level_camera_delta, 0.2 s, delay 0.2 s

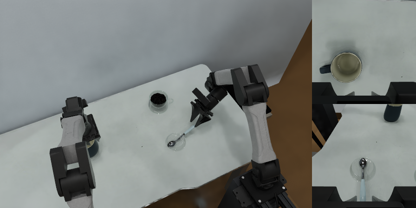R 173 1102 713, -69 57 -45, -53 2 85, 31. L -253 1036 578, 3 92 38, 92 -17 35, 35. Camera 1175, 0 80 60, 100 0 0

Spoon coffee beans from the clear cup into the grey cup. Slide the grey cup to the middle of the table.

R490512491498499504501 L493507521501500500501
